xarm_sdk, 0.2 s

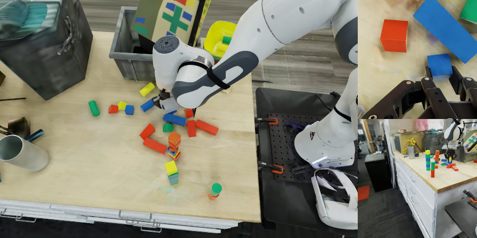R 579 -102 17, 0 0 -100, 89 45 -1, 30. Camera 508 364 824, 4 -45 -89, -100 -8 0
arm.set_servo_cartesian([578.8, -101.8, 17.3, -179.7, 0.1, 117.1])
arm.set_gripper_position(295)

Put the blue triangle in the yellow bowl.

arm.set_servo_cartesian([573.7, -110.2, 51.1, -179.8, -0.2, 118.0])
arm.set_gripper_position(3)
